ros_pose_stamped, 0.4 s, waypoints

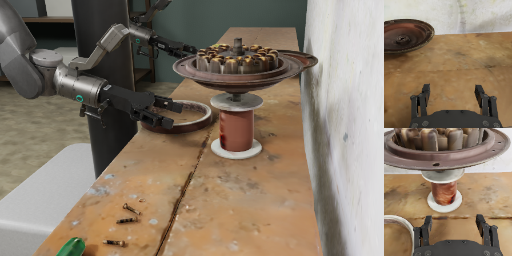R 231 -240 70, 96 4 -28, 4 -100 0, 72. L 166 221 80, 95 -10 -30, -11 -99 0, 72. Camera 429 -897 330, -22 90 -39, 97 23 -3
right_pose: {position: {x: 0.2307, y: -0.2399, z: 0.0703}, orientation: {x: -0.801, y: -0.016, z: -0.598, w: 0.013}}
right_gripper: {position: 0.0724}
left_pose: {position: {x: 0.1663, y: 0.2213, z: 0.0802}, orientation: {x: 0.806, y: -0.045, z: 0.589, w: 0.031}}
left_gripper: {position: 0.0724}

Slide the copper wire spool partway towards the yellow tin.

right_pose: {position: {x: 0.2367, y: -0.2219, z: 0.0622}, orientation: {x: -0.799, y: -0.016, z: -0.601, w: 0.013}}
left_pose: {position: {x: 0.1614, y: 0.2194, z: 0.0718}, orientation: {x: 0.800, y: -0.043, z: 0.598, w: 0.029}}
